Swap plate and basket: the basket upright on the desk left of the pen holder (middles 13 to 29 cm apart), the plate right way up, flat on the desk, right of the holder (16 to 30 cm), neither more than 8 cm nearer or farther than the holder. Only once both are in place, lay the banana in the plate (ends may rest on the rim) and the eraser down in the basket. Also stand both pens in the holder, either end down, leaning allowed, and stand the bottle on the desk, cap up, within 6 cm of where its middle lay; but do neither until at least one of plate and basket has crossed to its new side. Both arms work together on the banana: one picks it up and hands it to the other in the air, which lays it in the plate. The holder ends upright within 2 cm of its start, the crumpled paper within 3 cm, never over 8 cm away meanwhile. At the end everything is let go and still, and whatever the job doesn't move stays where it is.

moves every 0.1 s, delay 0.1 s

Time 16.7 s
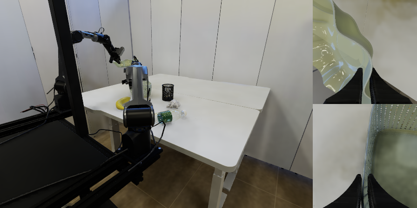C521 R452575533472574562592501540005 L426536585531576557465564432007

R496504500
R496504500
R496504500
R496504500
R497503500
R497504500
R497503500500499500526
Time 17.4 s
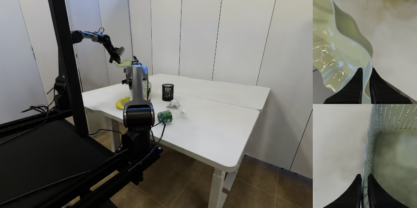C521 R452575533472573562592501540005 L426536585531576557465564432007

R497503500500499500526
R497504500499499500518
R497504499
R496504499
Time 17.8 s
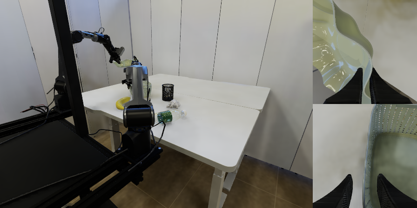C521 R452574534472572563591500541030 L426536585531576557465564432007

R497507498
R497506498
R499493492 L517500499501503500494
R502479486 L534501497501507501494
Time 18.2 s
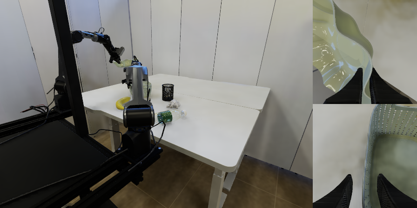C521 R452574534472573563591500541030 L427535584531576557464565433007

R507467477496501500513 L556503492502511501494
R511457472496502500513 L568508488501514502494
R519459457493505500507 L574511481501515502494
R526466445489508499500 L575511477501515502494
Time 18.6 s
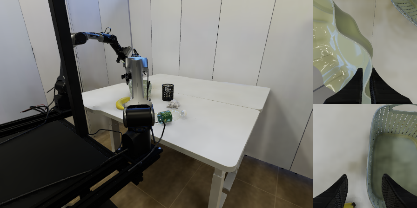C521 R454562525473575560592501540042 L449535581541574554455567442007

R529475434487510499500 L573512471501514502494
R530479430487510498500 L572512468501514502494
R528485425487510498500 L569513463502514503494
R527490423487510498500 L567513460502514503494
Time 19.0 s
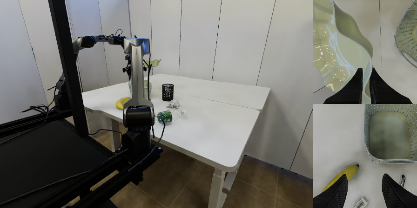C521 R463552503480582553595504530043 L475537570550572548445569453007

R526496421487510498500 L563514456502513502494
R525500421487510498500 L561514453502513502494
R523505420488510498500 L558514449502513502494
R522508420488510498500 L557513446502513501494
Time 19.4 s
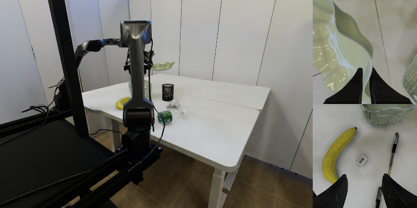C521 R471549478487589544598504520043 L497540554558571541438570465007

R521513420489509498500 L553513443502512501494
R520516420489509498500 L550514441502512501494
R519520420489509497500 L546514438502512501494
R518523420489509497500 L543515436502512501494
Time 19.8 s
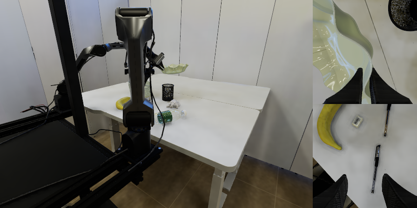C521 R476553451493593537599504510043 L516543533565569533434572478007

R516526423489509497500 L539515433502512501494
R515527427490509497500 L536515432503511501494
R512524441491507498500 L532515430503511501494
R510520454493506498500 L529515429503511501494
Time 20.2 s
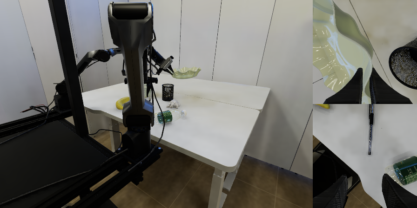C521 R481560428498596529600501502043 L530547509570567524433574490007

R506512473495504499500 L524515427502511500494
R504506485496503499500 L521515426502511500494
R503503493497502500500 L518519429502510500494
R502502495497502500500 L515522431502510500494
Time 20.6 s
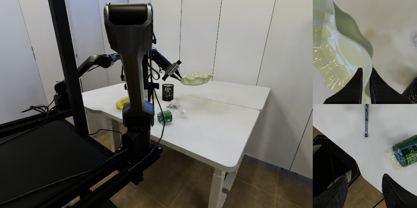C521 R482563422500596527600501500043 L538551483574566515434575501007

R502502495497501500500 L510534448502507503494
R501503495497501500500 L507542464502505505494
R501503495497501500500 L504552485502502507494
R501503495497501500500 L501559498502500508494
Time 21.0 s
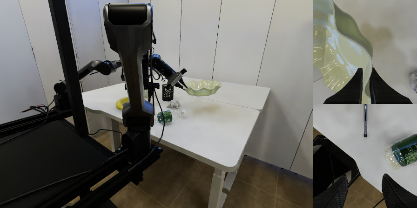C521 R482563422500596527600501499043 L541563466573568509432573508007

R501502495497501500500 L499553504502499507494
R501502495497501500500 L499543505501498505494
R501502495497501500500 L499533506501498503494
R501502495497501500500 L499527506
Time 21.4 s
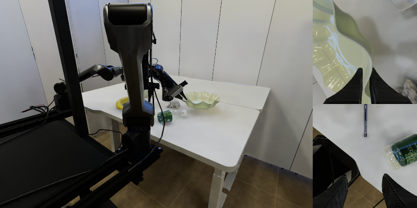C521 R482563422500596527600501499043 L540577466569572510427568508007

R501502495497501500500 L499519506
R501502497 L499513506
R501502498 L499508506
L498506506
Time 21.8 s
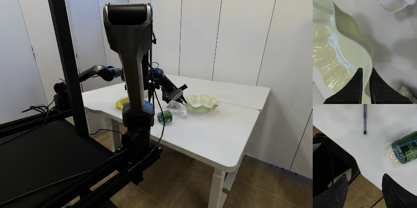C521 R482563421500597525600501499043 L540580466569572510427568508007

L498506506
L498506506
L498506506
L498506506
L498505506
L498505506
L498505506
L498505506
L498505506
L498505506501499501524
L498504506501499501524
L499503505500499501517
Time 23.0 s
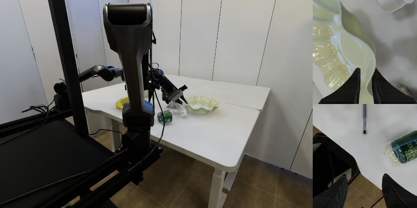C521 R483563421500597525600501499043 L540581466569572510427568509027

L499501504
L498501504
L498503504
L497504504
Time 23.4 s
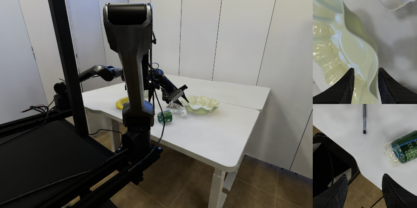C521 R483563421500597525600501499043 L541580466569571510428569508029

L490496502
L482488501500499503500
L472480499500499504537
L466474496500499504537
R514492499501508500500 L449480494501496510522
